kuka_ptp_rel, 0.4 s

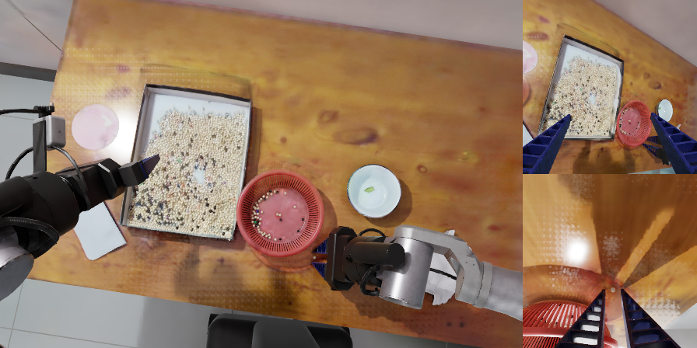R joints -46 -53 74 -118 -52 52 77, 223 -49 12, 0 34 -94, -100 0 0, 22. L joints 2 55 35 -135 80 88 45, 345 295 283, 57 -33 -75, 15 -86 49, 103. Camera 221 70 1002, 17 2 -98, 10 -100 0

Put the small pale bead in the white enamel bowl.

R: PTP_REL {A1 0.17, A2 -0.23, A3 -0.01, A4 0.02, A5 -0.32, A6 -0.43, A7 -0.37}
R: GRIP(5.2)
L: GRIP(103.1)
